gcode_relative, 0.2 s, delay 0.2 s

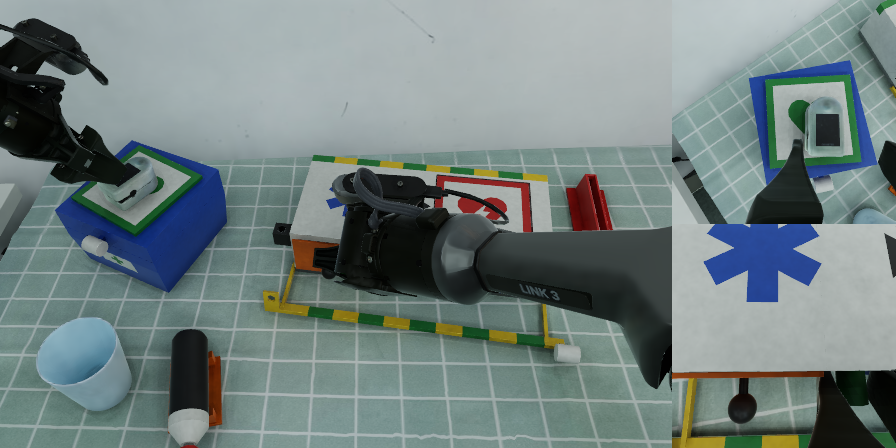R 397 -17 47, 57 -13 -81, -19 -98 3, 27. L 450 292 175, 39 -32 -87, -63 -78 1, 61. Camera 10 22 557, 66 3 -75, 0 -100 -4

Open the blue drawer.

T1 G91 G1 X-3.2 Y-26.5 Z15.3 A0.4 B4.4 C0.2 S34.3
T2 G91 G1 X0.0 Y0.0 Z0.0 A0.0 B0.0 C0.0 S61.6
